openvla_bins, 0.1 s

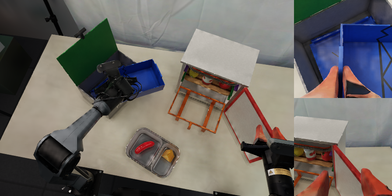R 362 98 633, 19 -72 67, 98 16 -10, 40. L -136 -57 859, -25 -13 96, 93 -29 20, 5. Camera 970, 0 -43 -90

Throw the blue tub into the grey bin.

128 128 128 128 128 128 104 119 128 133 129 123 114 0
